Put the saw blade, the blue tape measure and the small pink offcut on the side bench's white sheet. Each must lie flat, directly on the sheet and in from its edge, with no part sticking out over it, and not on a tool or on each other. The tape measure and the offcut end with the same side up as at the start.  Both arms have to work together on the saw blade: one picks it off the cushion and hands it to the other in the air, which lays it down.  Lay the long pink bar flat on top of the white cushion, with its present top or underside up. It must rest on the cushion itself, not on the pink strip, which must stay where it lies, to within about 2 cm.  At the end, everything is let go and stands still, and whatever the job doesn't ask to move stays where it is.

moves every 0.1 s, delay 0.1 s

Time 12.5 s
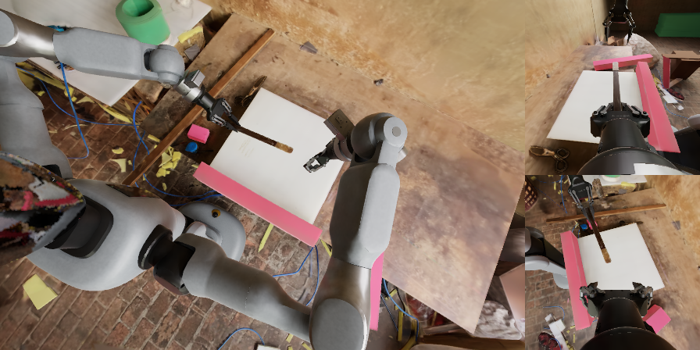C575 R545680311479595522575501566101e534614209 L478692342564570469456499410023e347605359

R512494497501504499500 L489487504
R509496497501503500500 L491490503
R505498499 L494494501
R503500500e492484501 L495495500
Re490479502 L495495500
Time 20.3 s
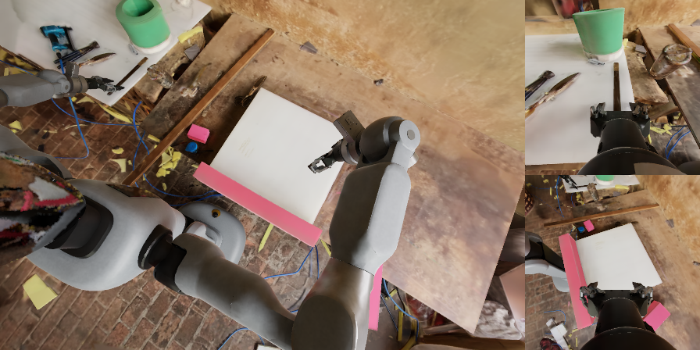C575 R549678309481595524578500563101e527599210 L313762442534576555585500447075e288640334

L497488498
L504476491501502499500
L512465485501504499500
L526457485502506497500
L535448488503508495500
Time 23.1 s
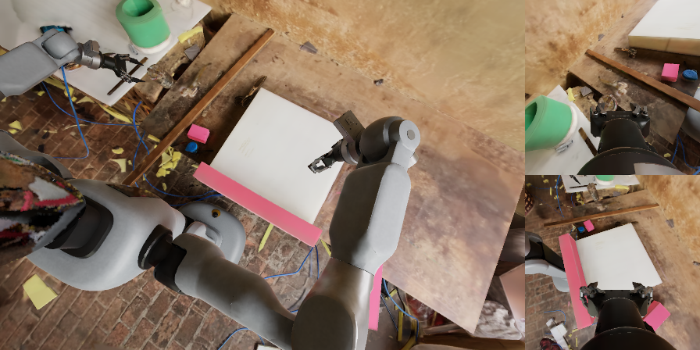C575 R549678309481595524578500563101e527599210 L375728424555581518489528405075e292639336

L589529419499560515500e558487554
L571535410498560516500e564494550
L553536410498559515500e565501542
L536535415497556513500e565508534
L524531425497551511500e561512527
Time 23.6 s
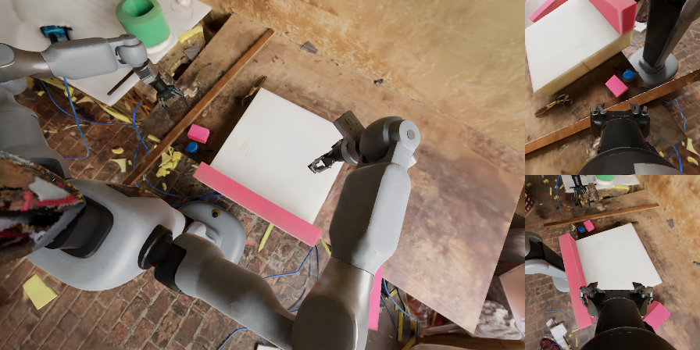C575 R549678309481595524578500563101e527599210 L407742385526592472409514460075e319635359

L516526439498544509500e555514519
L511520453499536507500e546514513
L506514468499527505500e534512508
L504508482499516503500e520508504
L501504494500505502500e508504501
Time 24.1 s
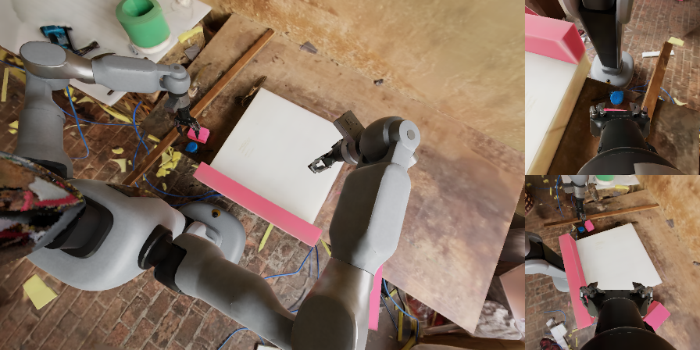C575 R549678309481595524578500563101e527599210 L413753360491593463403501526075e343641367

hold
L499501502
hold
hold
hold
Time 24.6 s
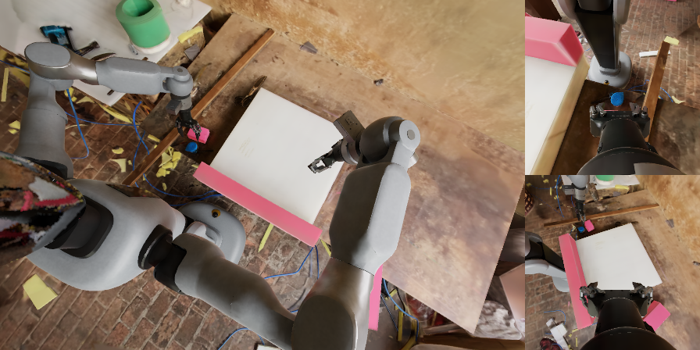C575 R549678309481595524578500563101e527599210 L414753359489593464404500528075e345642368

hold
L499511498
L498522495
L498517494e509494501
L498514495e510489501
L498513499
L496515497
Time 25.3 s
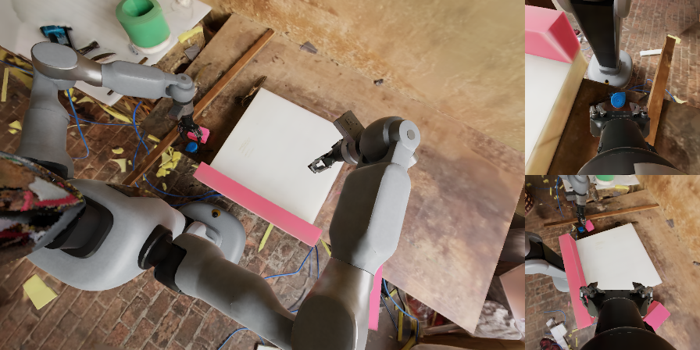C575 R549678309481595524578500563101e527599210 L413762358489593464404500528075e348641368

L498513496
L499507498e507493500
L499505498e507490500
L498504500
L498506498
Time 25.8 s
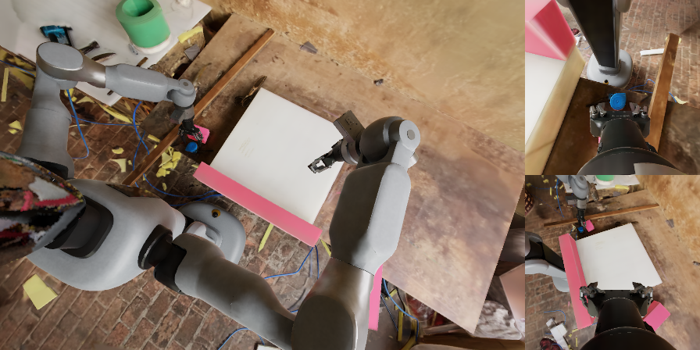C575 R549678309481595524578500563101e527599210 L413766356489593464404500528075e351641368

L499507497
L499507497e506495500
L499506498e507493500
L498503500
hold
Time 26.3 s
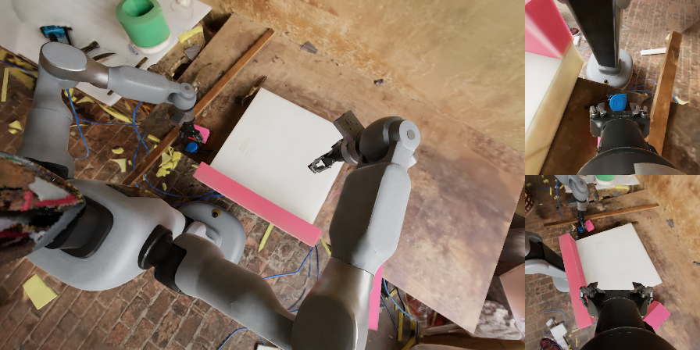C575 R549678309481595524578500563101e527599210 L412769355489593464404499528075e353641368

hold
hold
hold
L500500500500500500460
L500500500500500500460
L500500500500500500460
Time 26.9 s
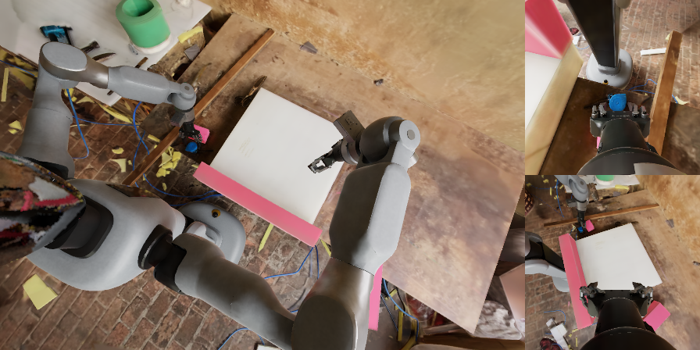C575 R549678309481595524578500563101e527599210 L412769355489593464404499528060e353641368

L500500500500500500460
L500500500500500500460
L500500500500500500460
L499488501
L498476501500499500490
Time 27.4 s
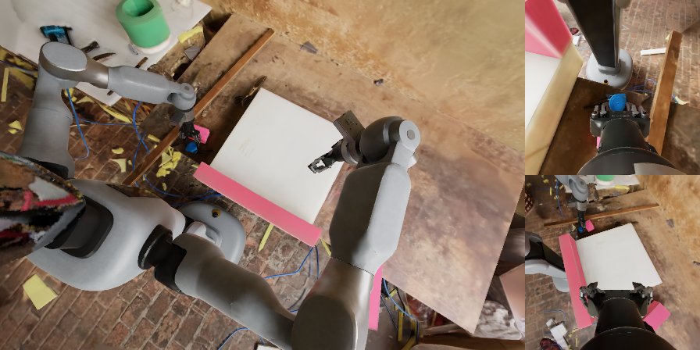C575 R549678309481595524578500563101e527599210 L412769355489593464404499528054e351640368

L490464508500493500490
L482460513500487500490
L476471518501484500490
L474484516501484499490
L471492516500484500490
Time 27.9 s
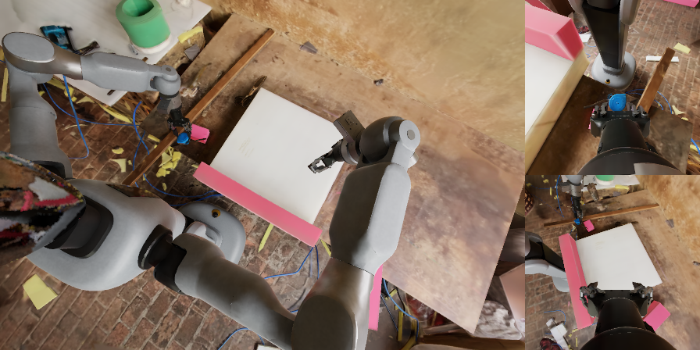C575 R549678309481595524578500563101e527599210 L404753361496593463400500509054e338631365

L472494517500483500490
L472496518500483500490
L471496518500482500490
L472497519501482500490
L472498520501482500490
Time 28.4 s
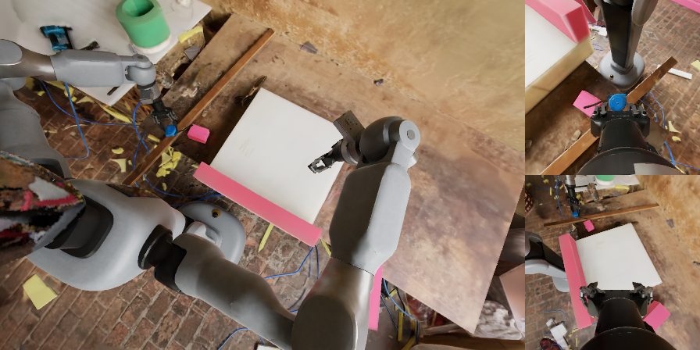C575 R549678309481595524578500563101e527599210 L390751369508593464403500478054e319631359

L472499519500482500490
L471500520500482501490
L471500520500482501490
L472499520500482500490
L471499521501482500490
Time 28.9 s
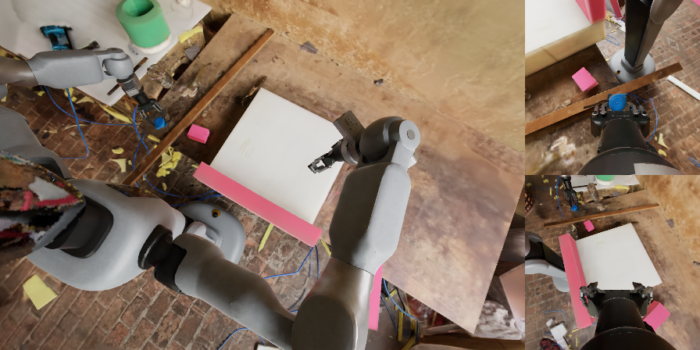C575 R549678309481595524578500563101e527599210 L376750378518593469415499448054e306633351

L471500521501482500490
L471499520500482500490
L471499520500482501490
L471499520500482501490
L471500520500482500490
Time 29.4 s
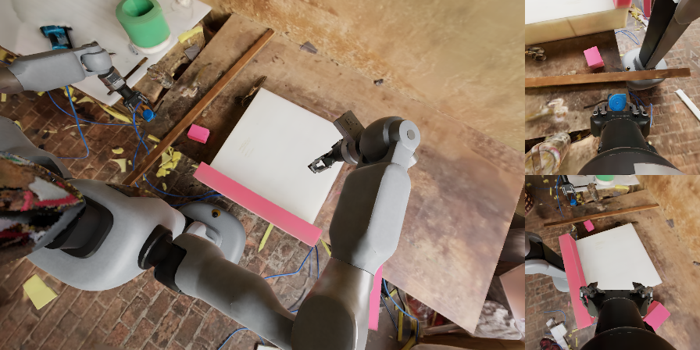C575 R549678309481595524578500563101e527599210 L361750388526594477436499423054e296636343

L470500520500482500490
L470499520501482500490
L470499521501482500490
L471499521500482500490
L471499521500482501490
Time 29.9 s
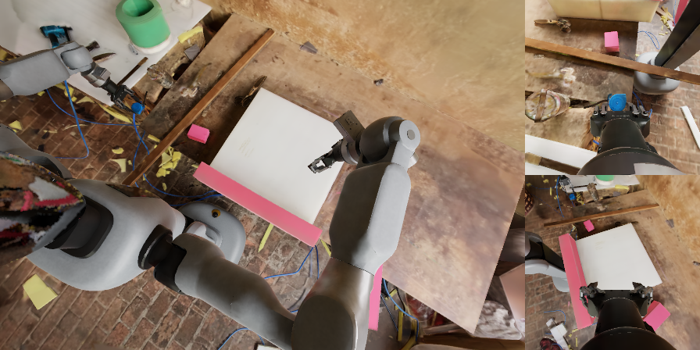C575 R549678309481595524578500563101e527599210 L346750398532594487467499406054e289639336

L471499521501481501490
L471499521501481500490
L471498521500482500490
L470498522500482500490
L470499522501482500490
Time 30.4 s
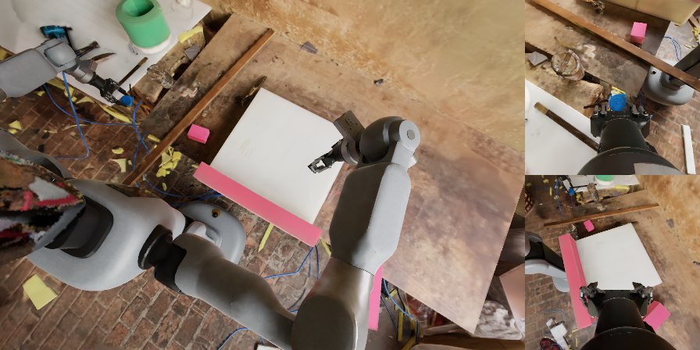C575 R549678309481595524578500563101e527599210 L332750409533594499499499400054e286640332

L468501520500482501490
L469500519500482500490
L469499520500482500490
L468499520500482501490
L468500521500482501490
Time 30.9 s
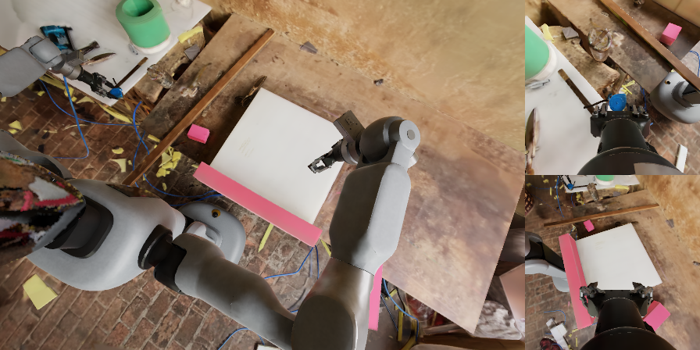C575 R549678309481595524578500563101e527599210 L319750417532594508528499404054e286641332

L470499521500482500490
L469499520500482501490
L468499520500482501490
L469499520500482501490
L468500520500482501490
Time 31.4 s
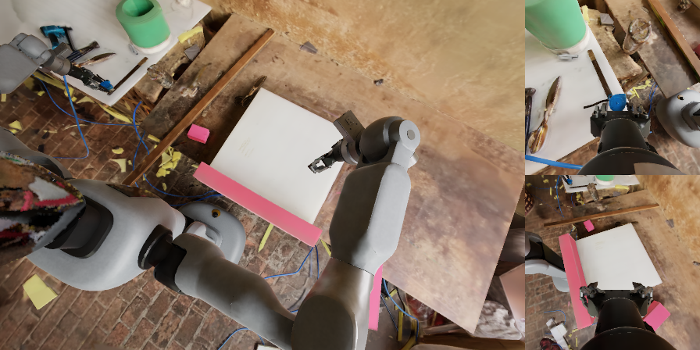C575 R549678309481595524578500563101e527599210 L305750428527595517557498418054e288641334

L469501520500482501490
L470502519500484501490
L479501512500490501490
L484507507500493501490
L490512506500494500490
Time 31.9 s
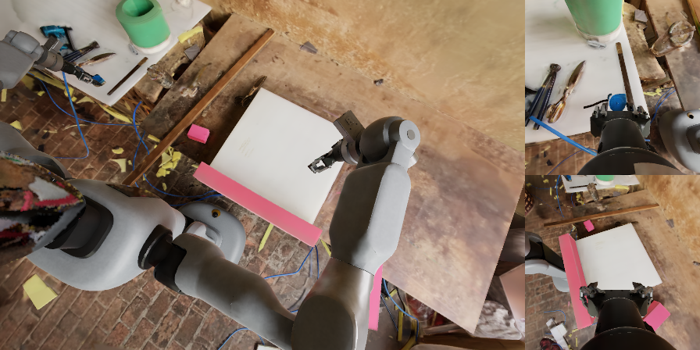C575 R549678309481595524578500563101e527599210 L293751436521595523576499435054e292641340

L490512505500495501490
L492508505500496501490
L496507503
L498507501
L498507500
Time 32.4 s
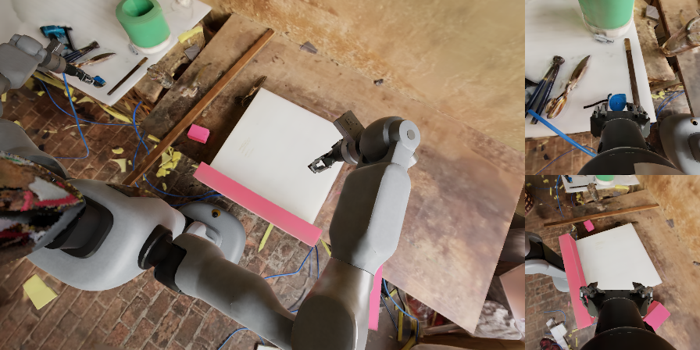C575 R549678309481595524578500563101e527599210 L290756438519595524580499441054e295643343

L499506501e506498506
L500506501e507497507
L498506500
L497505500
L499502501
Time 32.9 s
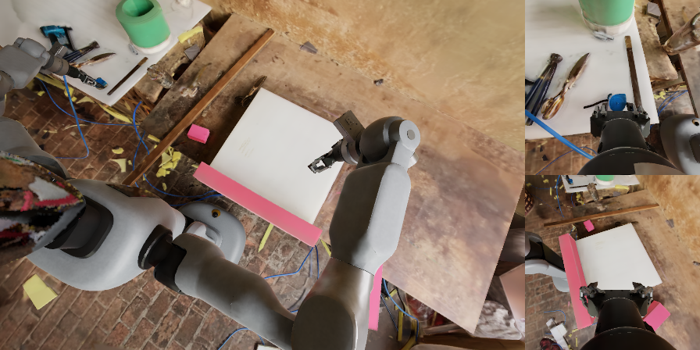C575 R549678309481595524578500563101e527599210 L290759438519595524581499441054e298643345

L499501500
hold
hold
L500500500500500500537
L500498500500500500537
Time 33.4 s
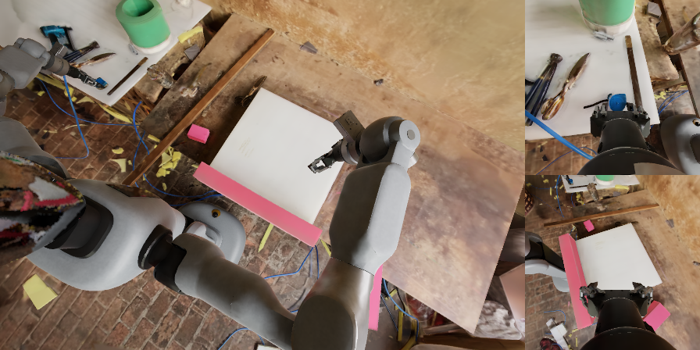C575 R549678309481595524578500563101e527599210 L290760438519595524581499441056e298643345

L500492499500500500531
L500485499500500500513
L504472495500501499500
L510462491500503499500
L524457488501506498500
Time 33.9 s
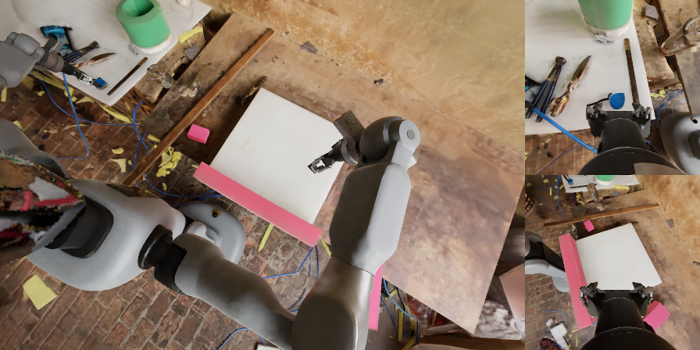C575 R549678309481595524578500563101e527599210 L289749436517596524579500439089e292640339

L537457486500509498500
L541457486500511497500e481501475
L540458487501510497500
L529469489501507498500
L524477493501506498500
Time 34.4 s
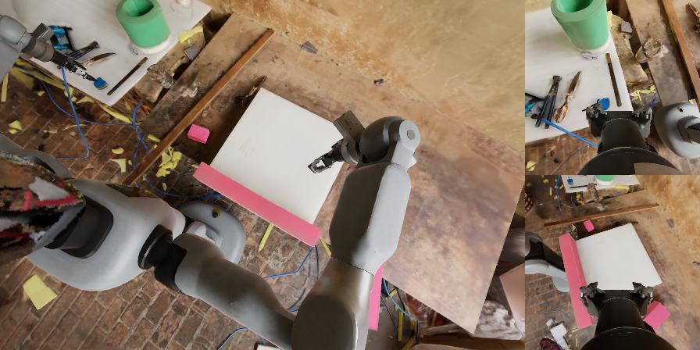C575 R549678309481595524578500563101e527599210 L304729429522595520569499428089e283640328

L513487497500503499500
L505495499
hold
hold
hold
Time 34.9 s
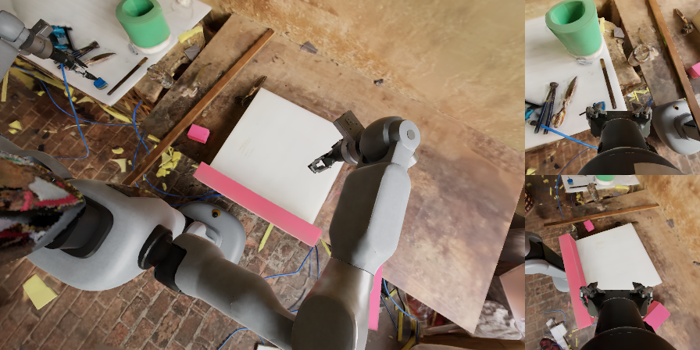C575 R549678309481595524578500563101e527599210 L307726428523595520567499426089e282642326

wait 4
L501503498e498503498
L504510492500503499500e496508494
L510520482499506498500e494515489
L519530474499509496500e493522486
L534537468499512494500e494530485
L552543464498516492500e497538487
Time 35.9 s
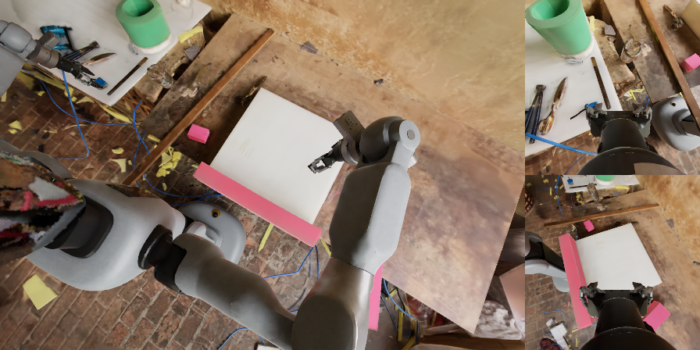C575 R549678309481595524578500563101e527599210 L312735420529594517560496420089e280649322

L573541461498521489500e502543492
L592537459500524487500e508545496
L607529458502526486500e513546501
L617518456503528486500e520545508
L619505455504530486500e525541514
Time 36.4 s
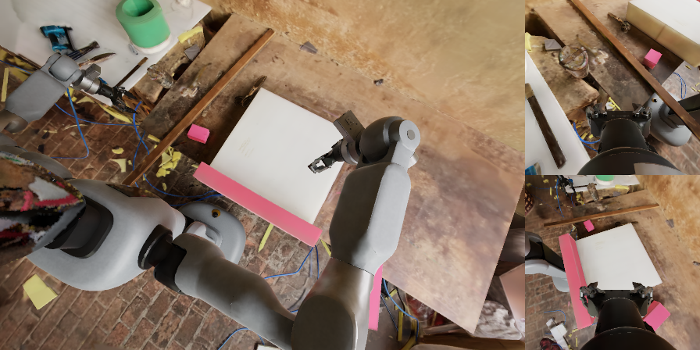C575 R549678309481595524578500563101e527599210 L353754399550586500523487403089e283670319

L614495455506530487500e528535518
L601488457507527488500e527528518
L584484461506523490500e525521517
L561485469505518492500e520514514
L536489481503511495500e512508509
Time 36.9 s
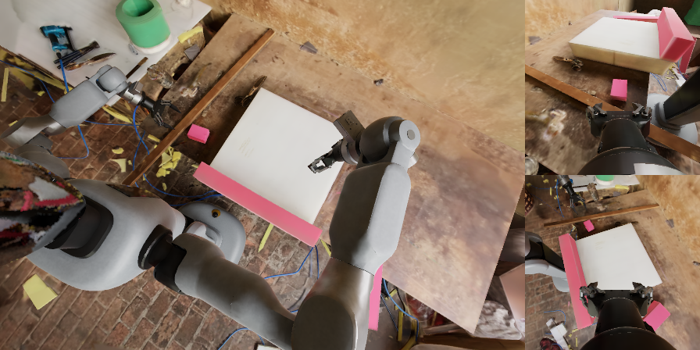C575 R549678309481595524578500563101e527599210 L403751379563576481475497403089e296686327

L513496492501504499500e505503503
L503499498
L501499499
L502499499
L502499499
hold
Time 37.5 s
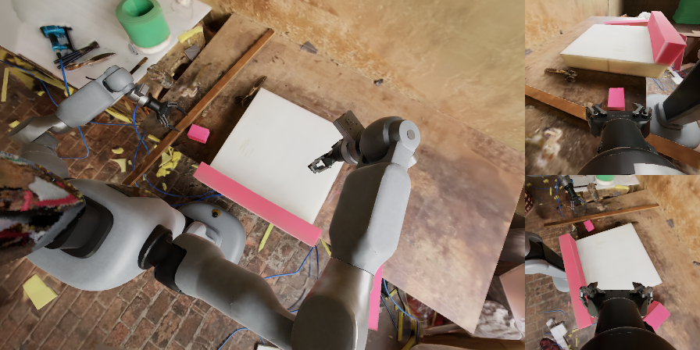C575 R549678309481595524578500563101e527599210 L409749375563575479469499405089e299688329

hold
hold
L506510498
L512519496
L516526494
L515525495
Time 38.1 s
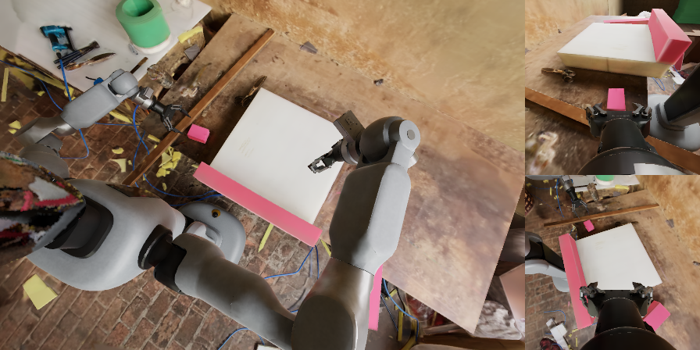C575 R549678309481595524578500563101e527599210 L412754374563575479468500405089e301690329

L510517497e504503502
L508514498e503501503
L507513500
L507513498
L506510499
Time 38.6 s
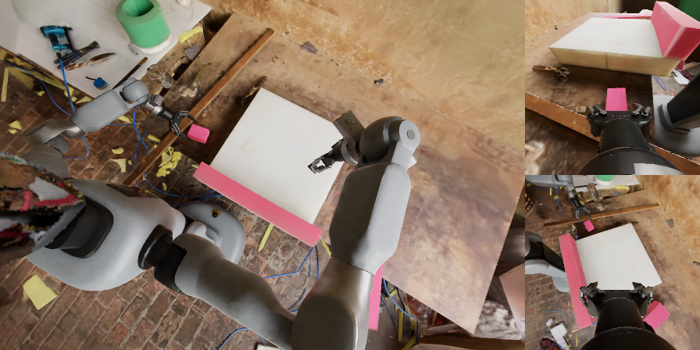C575 R549678309481595524578500563101e527599210 L418763372563575478468499405089e305694330

L503506500
L503504500
L504505500
L505506499
L504505500
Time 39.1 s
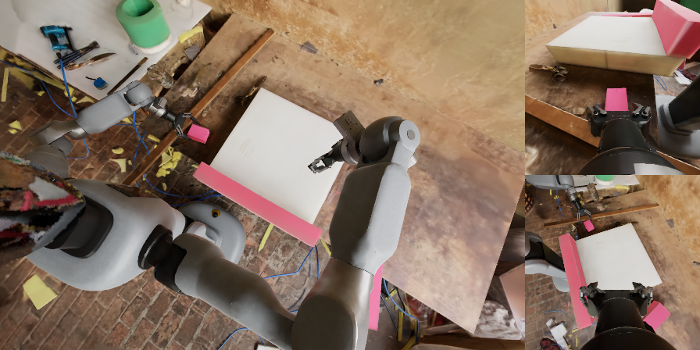C575 R549678309481595524578500563101e527599210 L420766371563575478468499405089e306696330

L503505500
L503505500
L502504500
L501502500
hold
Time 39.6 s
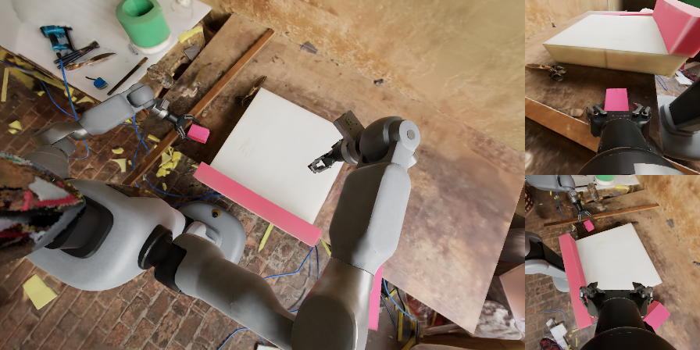C575 R549678309481595524578500563101e527599210 L421768371563575478468499405089e308697330

hold
hold
L500500501500500499460
L500500501500500499460
L500501501500500500460
L500500500500500500460
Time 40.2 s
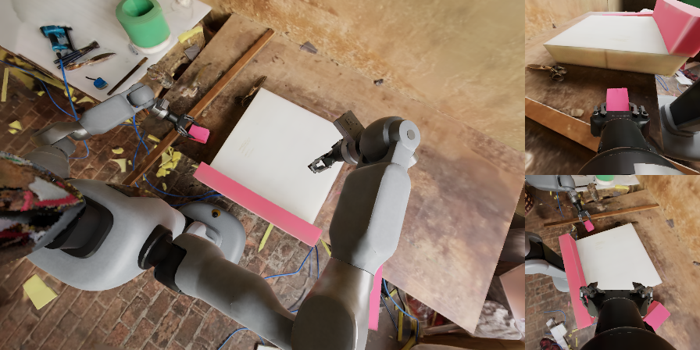C575 R549678309481595524578500563101e527599210 L422768371564574479468500405058e308697330

L500500500500500500460
L499500500500500500460
L499500500500500500460
L500487499
L500475499
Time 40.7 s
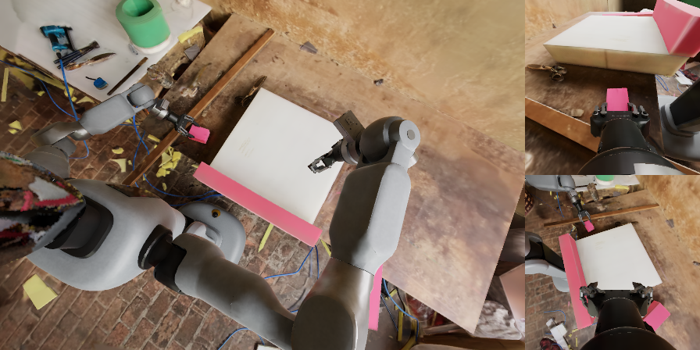C575 R549678309481595524578500563101e527599210 L422768371563574478469499405055e307696330

L500461500501499500490
L499454501501498500490
L488465507501495500490
L477481514501492500490
L469495516500491501490
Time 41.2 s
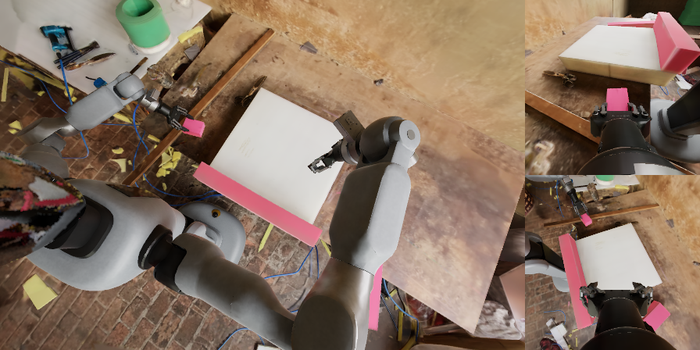C575 R549678309481595524578500563101e527599210 L418751373565574483475499403055e301690330

L469497516500491501490
L468498517500491501490e478477491
L469498517500491501490e479476492
L468500518501491501490
L468501517501491501490
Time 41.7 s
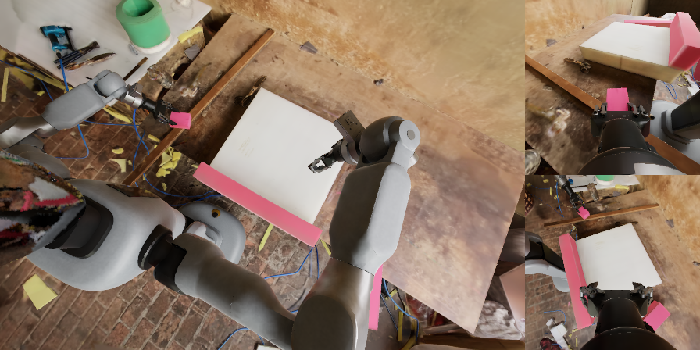C575 R549678309481595524578500563101e527599210 L403749381566575494491499400055e291680325

L468501518500491501490
L468500518500491501490
L467501519500491501490
L468501518500491501490
L467501519501491501490
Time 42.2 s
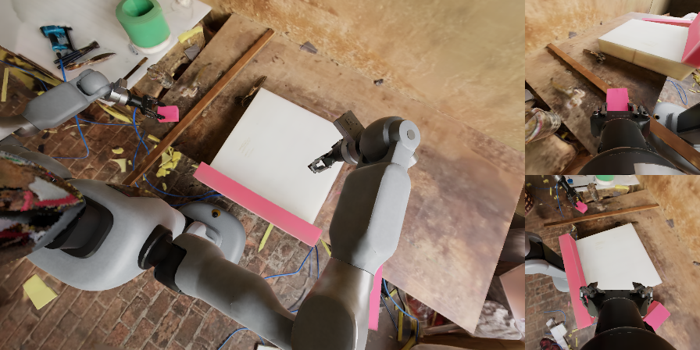C575 R549678309481595524578500563101e527599210 L387749390565576504508499400055e283670320

L467500518501491501490e490473496
L467501518500491501490e492475497
L468501518500491501490
L468501519500491501490
L468500520500491501490
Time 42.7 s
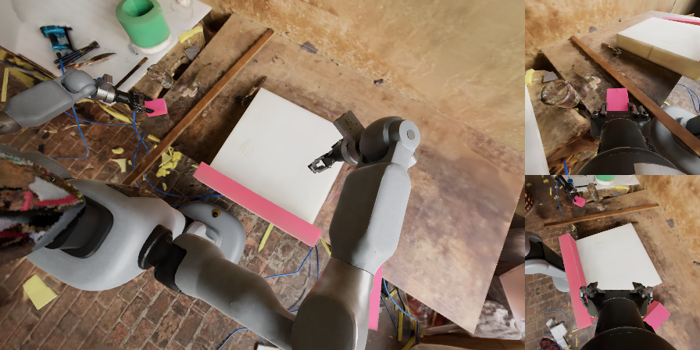C575 R549678309481595524578500563101e527599210 L371750399563576515524499403055e279660317

L468500521500490501490
L469501520500490500490
L469501520500491500490
L468501521500490501490
L469500521500490501490
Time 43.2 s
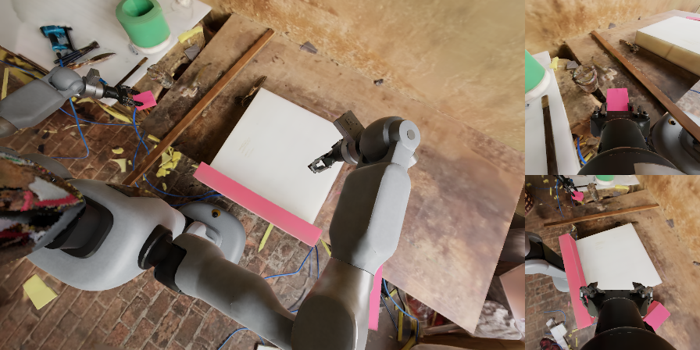C575 R549678309481595524578500563101e527599210 L356750410559577525540500408055e278661313

L470501521500491501490
L470500522500490500490
L470500523500490500490
L470500524500490500490
L470500524500490501490
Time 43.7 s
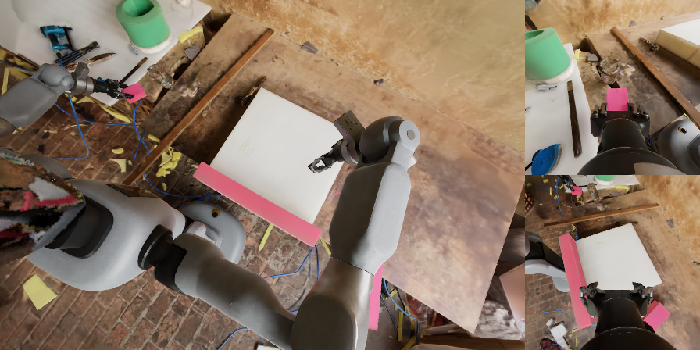C575 R549678309481595524578500563101e527599210 L341750421553577535555500417055e278663313

L471500525500490501490
L472500525500491501490
L471500525499491501490e504493513
L471499526499490501490e505496513
L471500528500490501490
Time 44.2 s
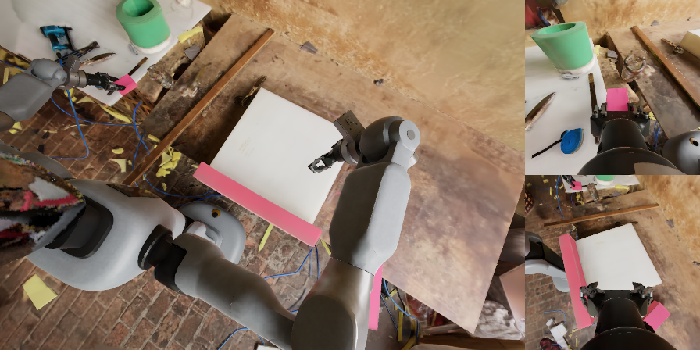C575 R549678309481595524578500563101e527599210 L328750433546578542568499427055e280662318

L474500527500490500490
L475501527500490500490
L475500527500490500490
L476500527500490500490
L475500528499490500490
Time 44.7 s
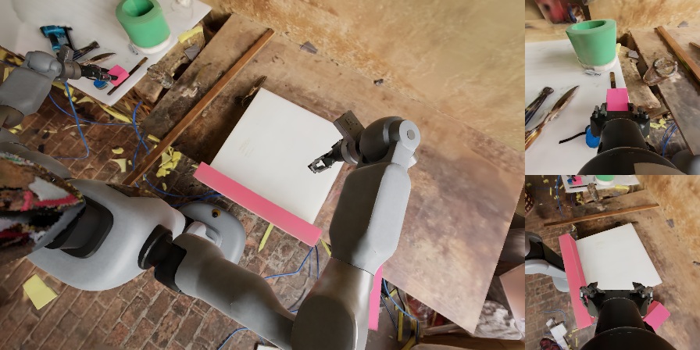C575 R549678309481595524578500563101e527599210 L314750449536579550581501442055e285669324

L476501527499491500490e516508520
L477502525500491500490e515505519
L483503516500494500490
L489509510500496500490
L491512509500496500490
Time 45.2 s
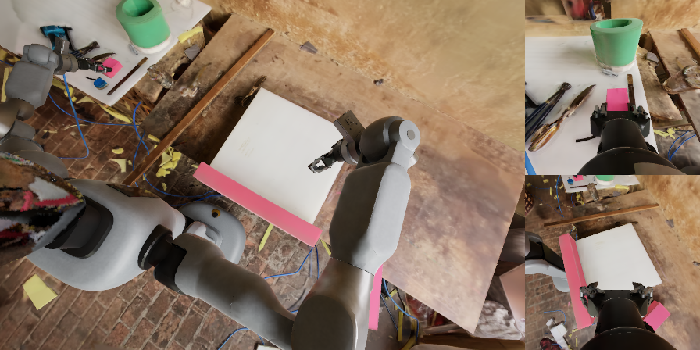C575 R549678309481595524578500563101e527599210 L305751459530579554587501451055e292673331

L493513508499497500490
L494509507500498500490
L497507504
L498509500
L500508500
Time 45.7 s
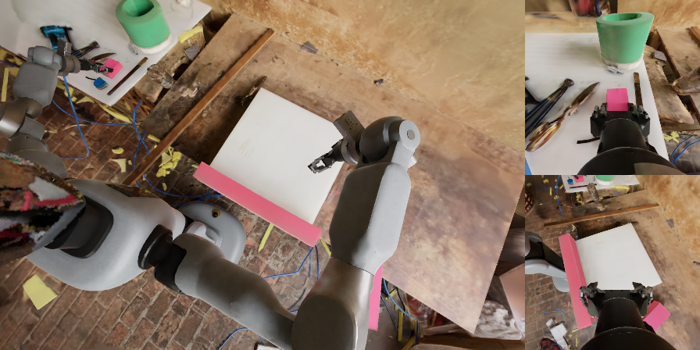C575 R549678309481595524578500563101e527599210 L303756462528579555589500455055e296676335

L500507500
L500506501
L500506501
L501506500e501497503
L501503500e500496502
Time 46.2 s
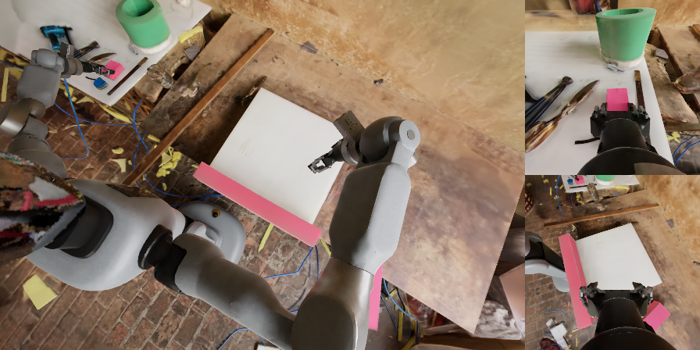C575 R549678309481595524578500563101e527599210 L303760462528579555589500455055e297677336

L499502499
L498501499
hold
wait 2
L499500500500500500526
L500498500500500500526
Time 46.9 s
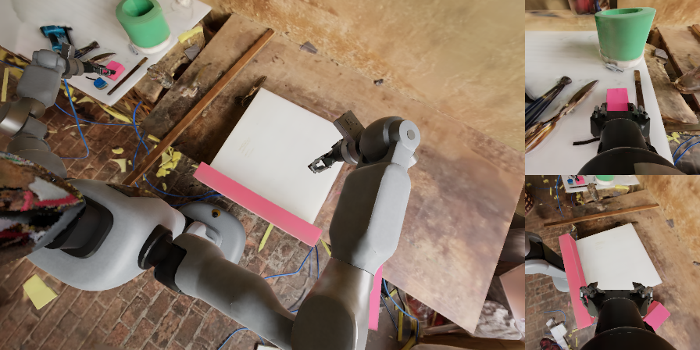C575 R549678309481595524578500563101e527599210 L303760462528579555589500455058e296675335

L499491498500500500522
L499483496500500500507
L496468491
L496457486
L495449485
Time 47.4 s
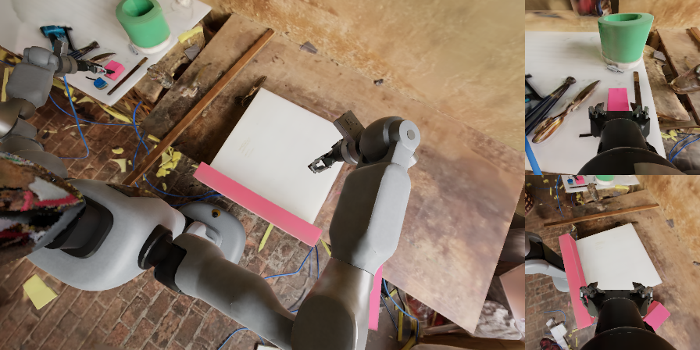C575 R549678309481595524578500563101e527599210 L299749458527579555590500456080e290668331

L498450484
L499461487e482451487
L500473490e490454493
L500491492
L502500496
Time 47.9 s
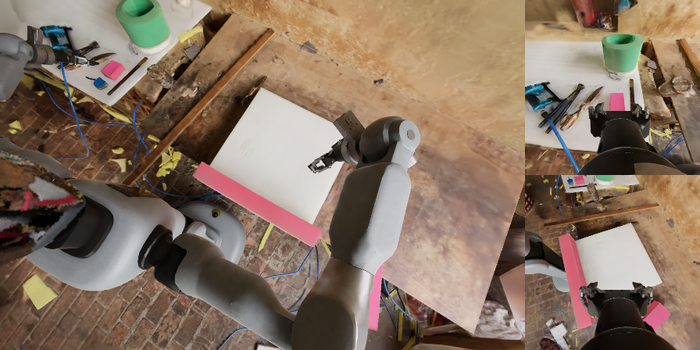C575 R549678309481595524578500563101e527599210 L297731453527579555589500455080e281649324

L504502499
L502500501
L502499501
L503499501
L502499501
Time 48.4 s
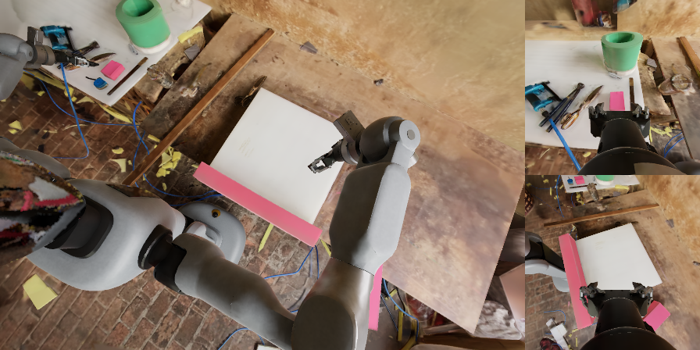C575 R549678309481595524578500563101e527600210 L297732452527579555589500455080e281648324

hold
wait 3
R505505500500502501500e501502501
R521518499501507503500e506508504
R544537495501515506500e512517506
R565558483500522508500e516526508
